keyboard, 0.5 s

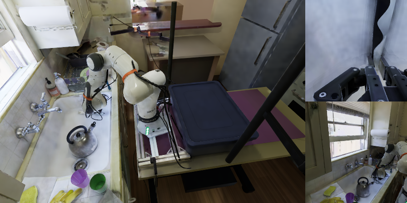R -580 1021 933, -41 90 13, -9 10 -99, 16. Camera 865, 0 69 73, 100 0 0

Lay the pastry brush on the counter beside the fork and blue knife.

> d16 r66 s3 k2 e4 x16
